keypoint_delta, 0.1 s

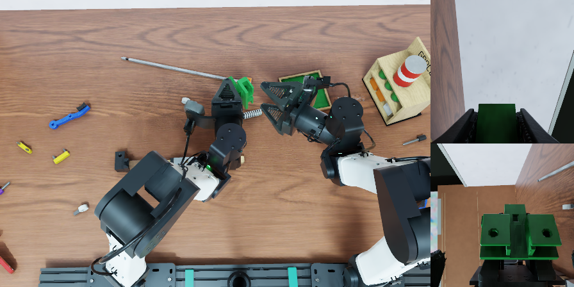R 87 729 363, -82 10 57, 8 100 -5, 93. L 2 748 400, 1 7 100, -4 -100 7, 26. Camera 905, -3 94 33, 100 4 0

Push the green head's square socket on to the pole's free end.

R488502505496494492493503490 L495493492503523498501472502
